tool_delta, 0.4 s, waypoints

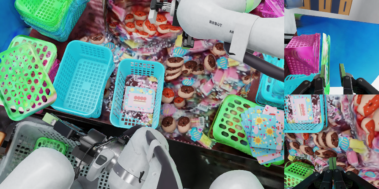R 127 797 397, -3 99 -17, 13 17 98, 0. L -257 820 179, -87 -10 49, 3 -99 -16, 31. Camera 954, 0 96 29, 100 0 0

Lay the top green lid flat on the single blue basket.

R500500500500500500499 L500494516499500508501
